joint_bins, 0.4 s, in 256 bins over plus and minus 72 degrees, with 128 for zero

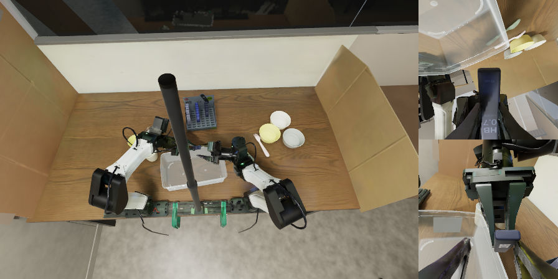R joints 23 64 18 37 -55 -25, 216 -14 205, 21 97 -10, 94 -18 28, 43. L joints -21 78 53 -34 54 -104, 240 18 189, 1 -86 -51, 93 -18 32, 17. Camera -166 -43 1007, 48 -2 -88, -4 -100 0

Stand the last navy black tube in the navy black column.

128 128 128 128 128 128 94 128 128 128 128 128 128 36
